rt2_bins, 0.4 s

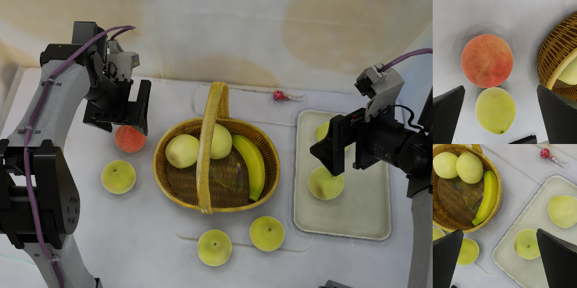R 284 -216 244, 63 51 -58, 50 -85 -20, 86. L 381 184 93, 14 -28 -95, -20 -95 25, 85. Camera 3 4 864, 40 -2 -92, -1 -100 2

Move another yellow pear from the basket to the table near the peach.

0 128 128 128 128 128 128 0 119 115 135 127 132 188 6
